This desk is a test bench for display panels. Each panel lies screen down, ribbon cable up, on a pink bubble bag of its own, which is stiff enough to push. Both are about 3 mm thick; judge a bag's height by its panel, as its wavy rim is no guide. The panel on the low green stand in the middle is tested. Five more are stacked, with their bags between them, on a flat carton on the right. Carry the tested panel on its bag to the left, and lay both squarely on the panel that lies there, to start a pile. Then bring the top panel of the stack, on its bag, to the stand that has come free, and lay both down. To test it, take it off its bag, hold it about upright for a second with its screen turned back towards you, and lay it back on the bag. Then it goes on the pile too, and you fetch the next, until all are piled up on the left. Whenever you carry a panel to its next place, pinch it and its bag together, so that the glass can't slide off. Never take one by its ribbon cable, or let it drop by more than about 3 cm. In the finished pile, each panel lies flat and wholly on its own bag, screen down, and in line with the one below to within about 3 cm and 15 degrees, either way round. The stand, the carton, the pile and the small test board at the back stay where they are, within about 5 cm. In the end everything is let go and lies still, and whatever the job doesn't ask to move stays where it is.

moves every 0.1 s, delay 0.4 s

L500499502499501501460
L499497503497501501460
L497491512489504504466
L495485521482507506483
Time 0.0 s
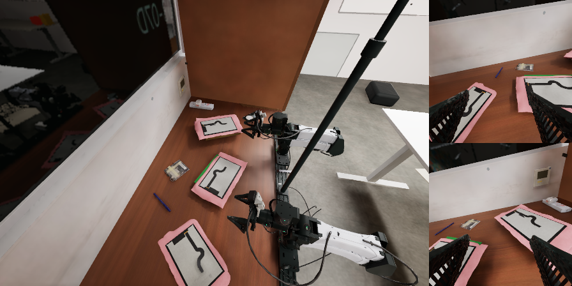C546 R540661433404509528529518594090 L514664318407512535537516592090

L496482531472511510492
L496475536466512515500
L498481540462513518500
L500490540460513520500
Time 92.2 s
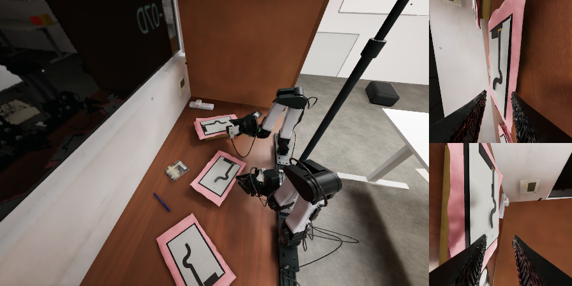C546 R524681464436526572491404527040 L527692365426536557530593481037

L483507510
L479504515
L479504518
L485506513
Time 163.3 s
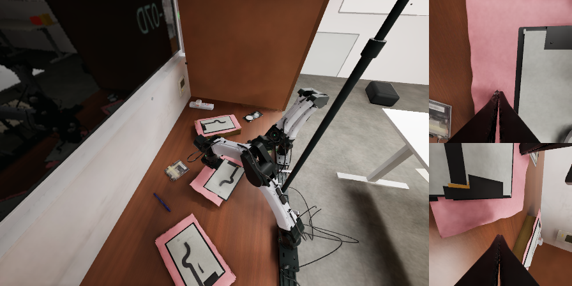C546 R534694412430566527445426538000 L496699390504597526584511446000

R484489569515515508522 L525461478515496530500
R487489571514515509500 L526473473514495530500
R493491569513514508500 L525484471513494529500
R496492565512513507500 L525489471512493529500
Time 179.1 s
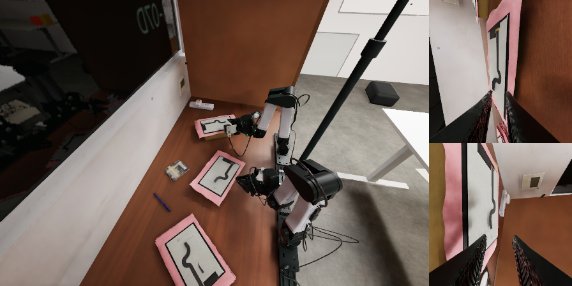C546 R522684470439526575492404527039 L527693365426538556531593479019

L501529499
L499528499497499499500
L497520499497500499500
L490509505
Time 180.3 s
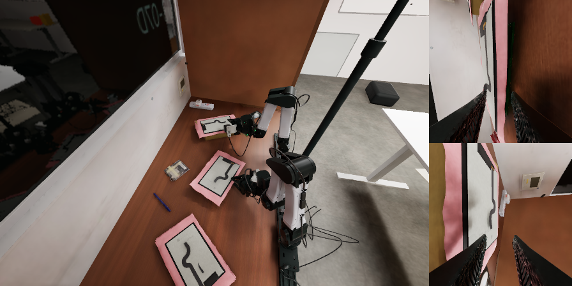C546 R522684470439526575492404527039 L522700368426538556531593479037

L494503503
L494502503500499500463
L494502503500499500463
L496500503500499500487
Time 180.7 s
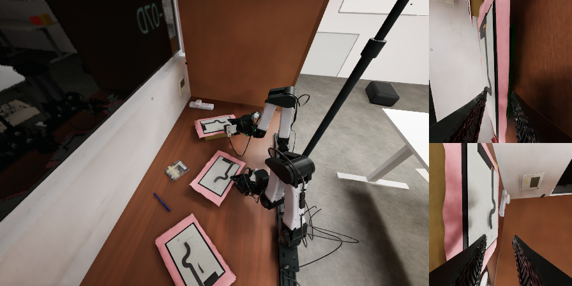C546 R522684470439526575492404527039 L521700370427538557531593478037

L497497501499499500489
L497486501499499500489
L497474501500499500489
L495462502
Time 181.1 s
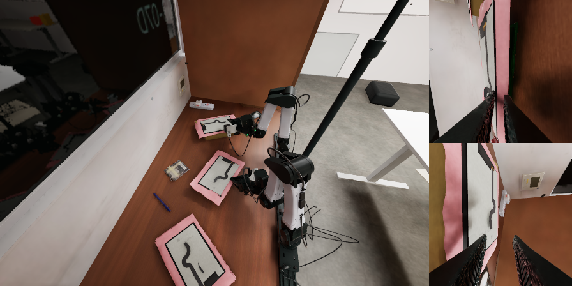C546 R522684470439526575492404527039 L521700370427538557531593479011

L493455504503499502490
L491452506504499503490
L490452508505500503491
L492456507505500503492
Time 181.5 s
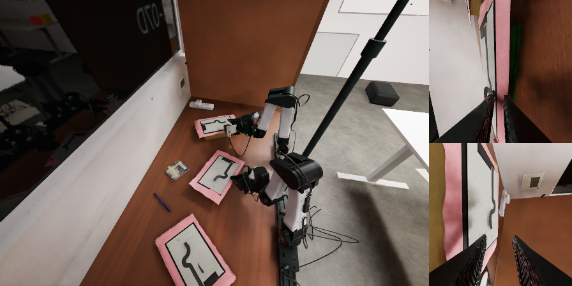C546 R522684470439526575492404527039 L520697370427541555533591475011

L494458506505500503493
L495462507506500504494
L495464508507500505494
L495471507507499504494
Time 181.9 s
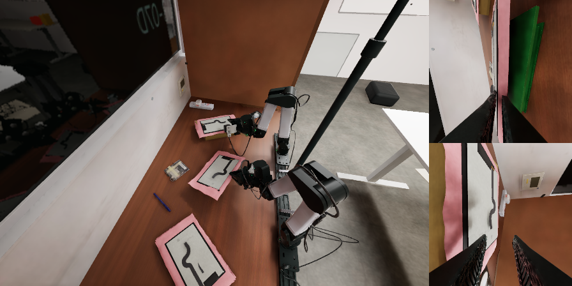C546 R522684470439526575492404527039 L518687371428543554535590474007

L495473507507499504494
L494474507507499504494
L494473507508499504494
L494473507508499504494
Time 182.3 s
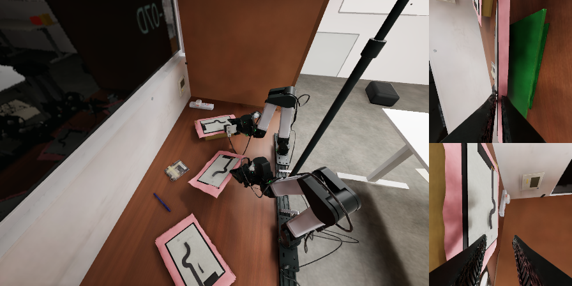C546 R522684470439526575492404527039 L519683371429545554535589472006

L494474507508499504494
L495478506506499504494
L497487503504499503495
L498494501
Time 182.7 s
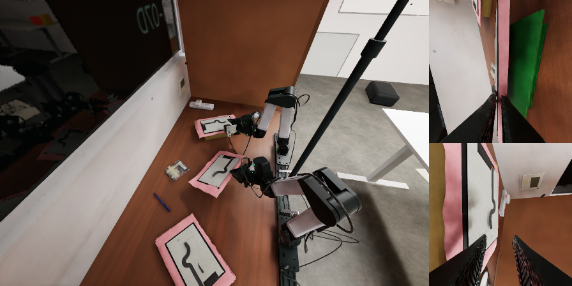C546 R522684470439526575492404527039 L519683371429545554535589472006

L499497500
hold
hold
hold
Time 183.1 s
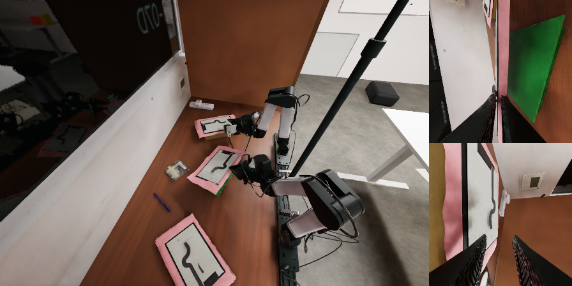C546 R522684470439526575492404527039 L518677373428539557532592477006

hold
hold
hold
hold
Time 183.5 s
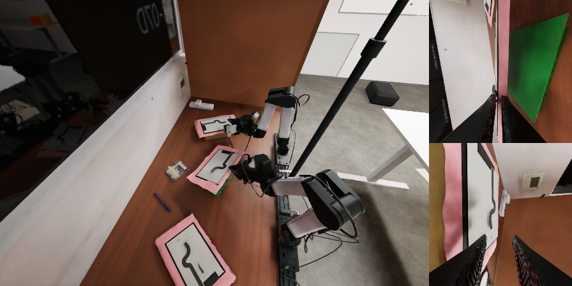C546 R522684470439526575492404527039 L517677372427539556532592478006

L497500497500498500495
L494500494500497500495
L479497479500488500495
L465495465501480501495
L451493443501470501495
L445494428501463501495
R498499497 L448495416502459502495
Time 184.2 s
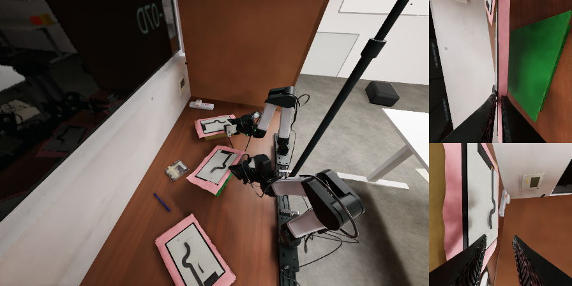C546 R522684470439526575492404527039 L516676372426538555532592478006

R496499494 L454495412502457503495
R489501481 L466499407502457502495
R483504469 L474501404502457502495
R483510466 L485503404502457503495
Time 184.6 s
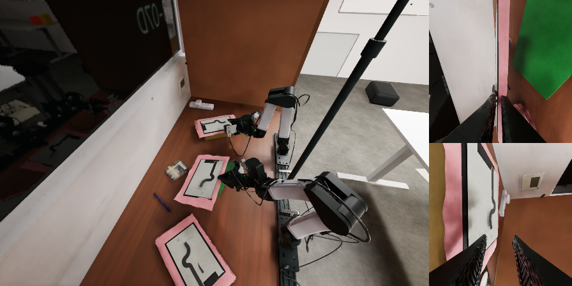C546 R522684470439526575492404527039 L500674353411536529535593489006

R487516472499505500500 L494507404502458503495
R494514485499506500500 L503518418501464501495
R497506495500506502500 L509530431501469500495
R499502502500506502500 L512544456500480497495
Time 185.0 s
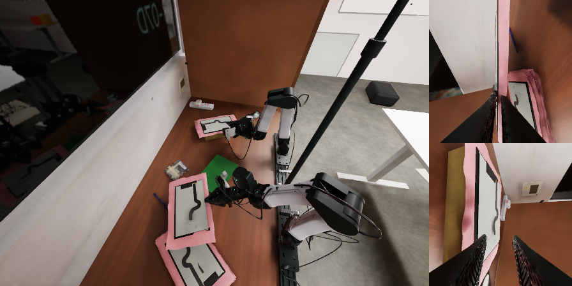C546 R518684461436526572490404526039 L487673324407533487532594506006

R498502502500504501500 L515555472498487494495
R497501501500503502500 L515550484497493493495
R497502500 L514543488497496493495
R497502500 L514530489498497493495
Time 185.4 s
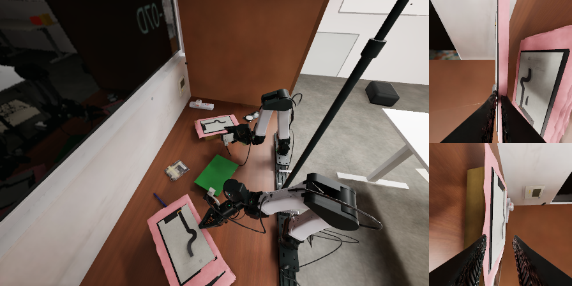C546 R516688455437527573489404527039 L484673300415527454520596520006

R497501500 L514524490497497493495
R498500500 L513520491498498493495
L513520491498498493495
L513520491498498493495
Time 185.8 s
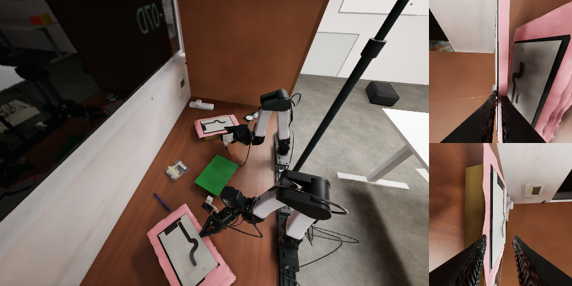C546 R516689456439527574491404527039 L484682296418527449518596522006

L513520491498498493495
L511517493498498494495
L507510496498499497495
L503504498
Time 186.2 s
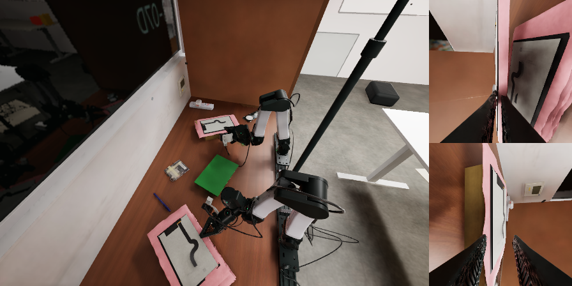C546 R516689456439526575492404527039 L484683296419528449519596522006

L502501498
hold
hold
hold
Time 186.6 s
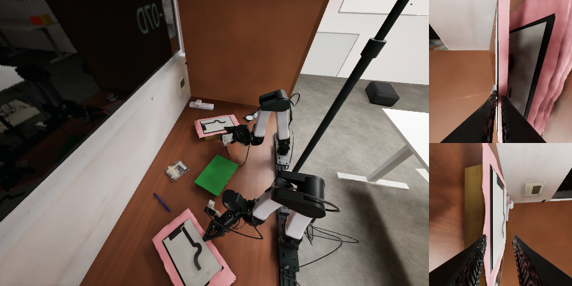C546 R516689456439526575492404527039 L487688294421531447524595521006

hold
hold
hold
hold
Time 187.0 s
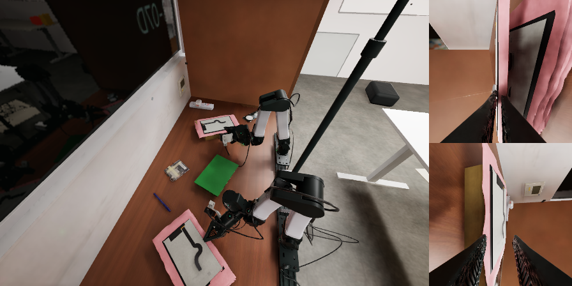C546 R516689456439526575492404527039 L488688294421531447523595521006

R500503500 L500503500500500499515
R500507500 L500505501500500499515
R501517499500499499500 L500509501500500499511
R502525498 L500512502
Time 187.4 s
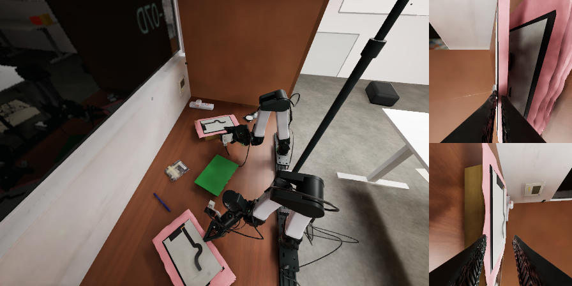C546 R516689456439526575492404527039 L488688294421530447523595520006

R502524498499498497500 L501516503
R502518498499498496500 L503518504
R499507502 L504518504
R498503506 L503515504
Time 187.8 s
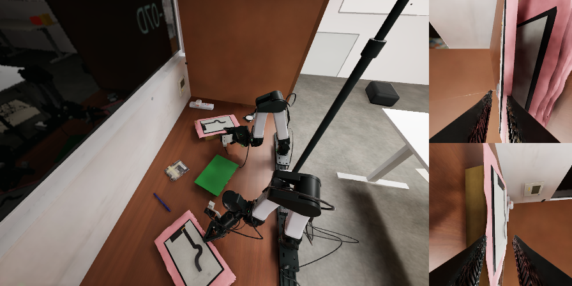C546 R515691456439525575494404527039 L488689293421530446522595520019

R497502509 L504510506
R497502513 L506506508
R497502511 L511503513
R498503507 L516502517
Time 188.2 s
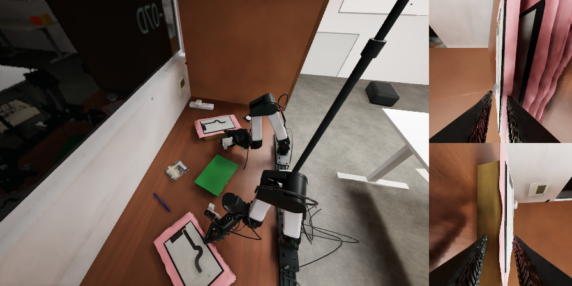C546 R516696455439526575492404527039 L488693293422530445522595519020

R499502503 L517499518503501501500
R500502502 L514492516504500504500
R500502502 L508486510505500504500
R501502502 L505482506504500503500
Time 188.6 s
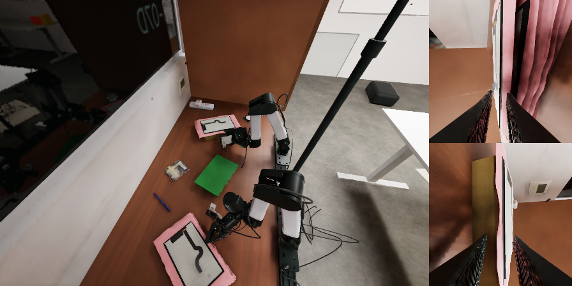C546 R515696458439526575493404528039 L490695294422530444524595518020

R501501502501499498461 L502481504504500503500
R501501502501499499461 L500483506504501503500
R501501501500500499486 L499489507504502502500
L498493508504502502500
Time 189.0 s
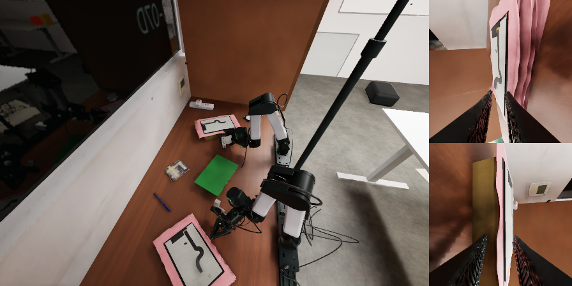C546 R514696459439527574493404528039 L495693298423530445525595517020

L497496508504502502500
L497498508503503501500
R501499499 L497498508503503501500
R502499497 L497498508503503501500
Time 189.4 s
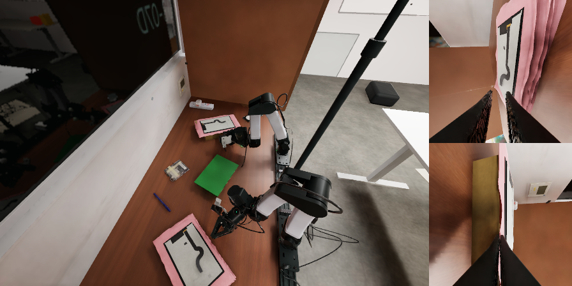C546 R514696459438527574492404527001 L496689297423530444524595518020

R504498490 L497498508503502501500
R506498483 L497499506503502501500
R508497478 L497499505502502501500
R510497475 L497498504
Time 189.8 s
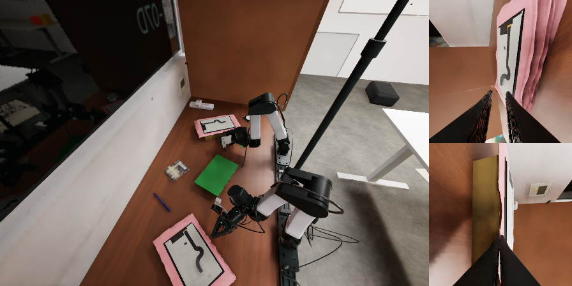C546 R514696459438527574492404527001 L496689297423530444523596518020

R508497481 L497498503
R507498487 L498498502
R506498493 L499499501
R505498494
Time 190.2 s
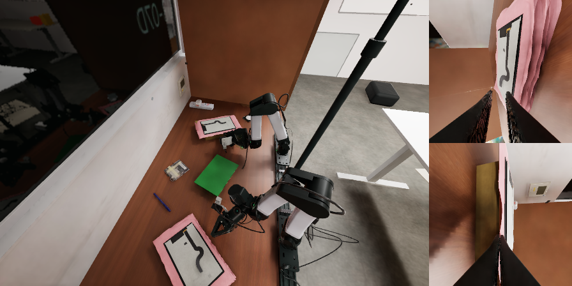C546 R515696455439527575491404527001 L496689299422530445524595519020

R504498496
R504498496
R504498496
R504499496
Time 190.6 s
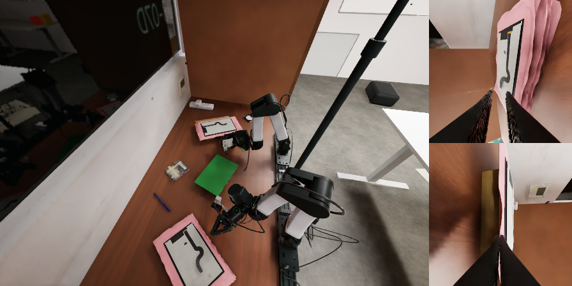C546 R516696452439527574491404528001 L495688299421530446523595520020

R503501497500500501533
R502503499500500501533
R501503500500500501518
R501505500
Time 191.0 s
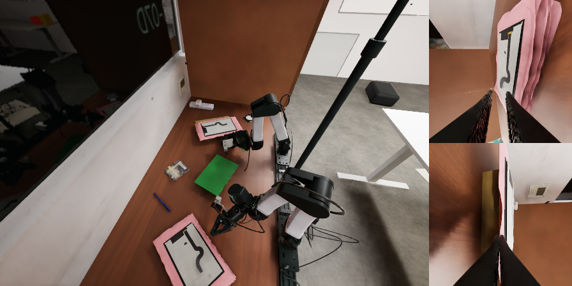C546 R516696451439527574491404528001 L495688299421530446523595520020

R502507501
R501506500
R501506500
R501506500
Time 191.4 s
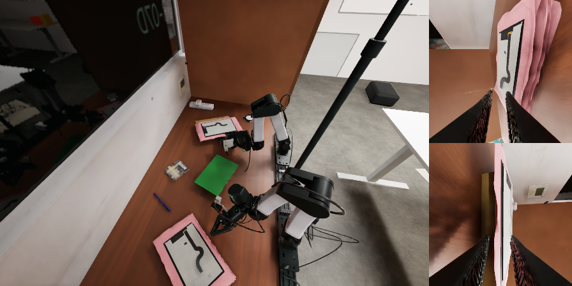C546 R517695451438526574492404528032 L495688299421530446523595520020

R501504501
hold
hold
hold
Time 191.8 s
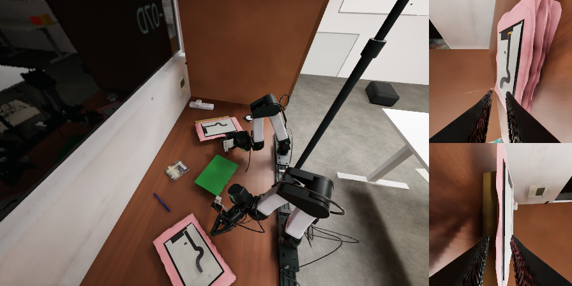C546 R517696451438527574491404528032 L495688299421530446523595520020

R499501503
R499500506
R496500514
R494500521
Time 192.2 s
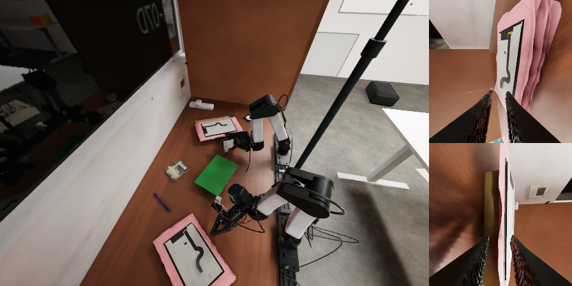C546 R517697451438527574491404528032 L495688299421530446523595520020

R492500520
R490499513
R489498505
R491498502
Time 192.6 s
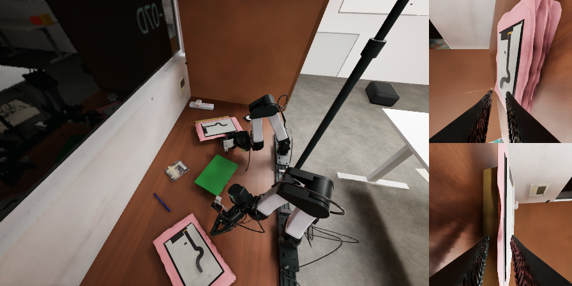C546 R518697453439527575492404528032 L495688299421530446523595520020

R492497502
R493496502
R493496503501500501468
R493496503501500501468
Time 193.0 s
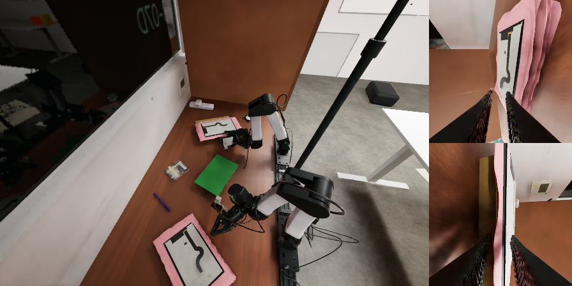C546 R517698457440528575491404528032 L495688299421530446523595520020

R495496502500499500488
R499498500499498499490
R499487500499498500491
R499477500499499500491
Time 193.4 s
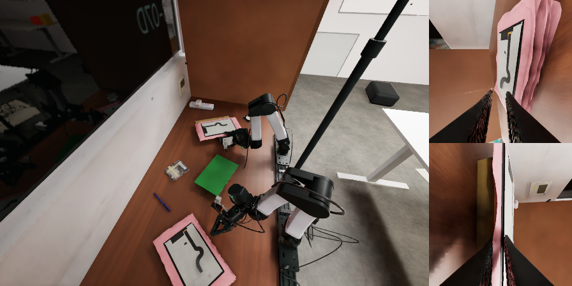C546 R516697457439526575492404527012 L495688299421530446523595520020

R498468502
R498464503
R498464502
R497460502500499504493
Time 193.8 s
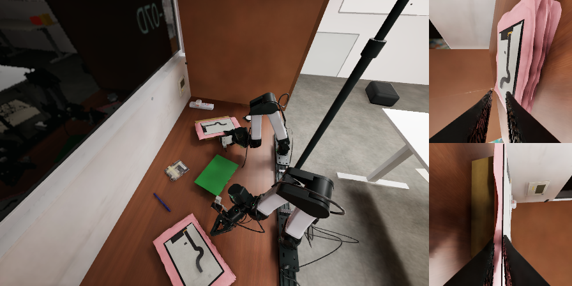C546 R515694458440526575492404526009 L495688299421530446523595520020

R496464502501499504494
R495468501501500505495
R494474501501500506495
R494477502502501506495
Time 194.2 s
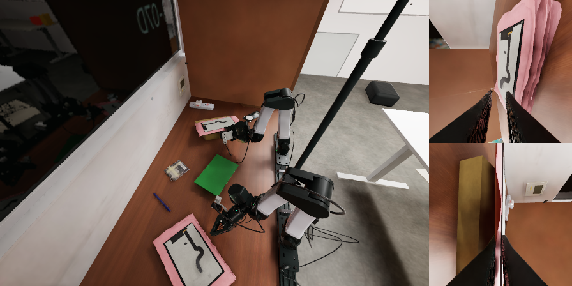C546 R516686459440530574488405528007 L495688299421530446523595520020

R494480502502501506495
R495481502502501506495
R495482502502501506496
R495482502502501506496
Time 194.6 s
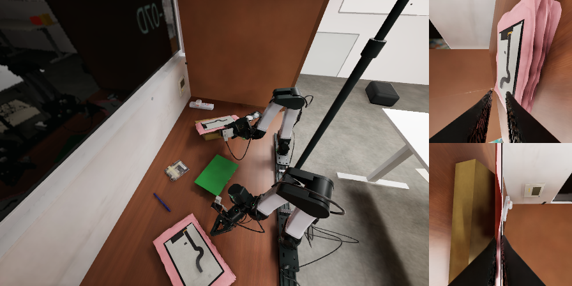C546 R516682459439531573486405529006 L495688299421530446523595520020

R496483502501501505496
R498487502501501504496
R499493501
R501501501
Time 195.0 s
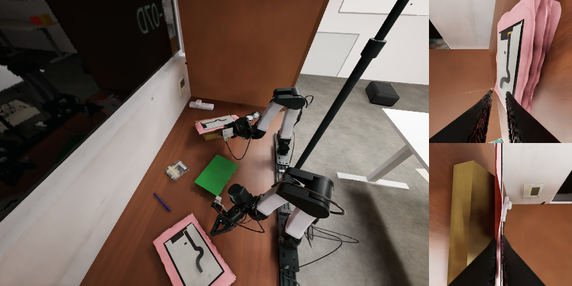C546 R516681459439531573487405529006 L495688299421530446523595520020

R502502501
R501502501
R501502501
R501502501
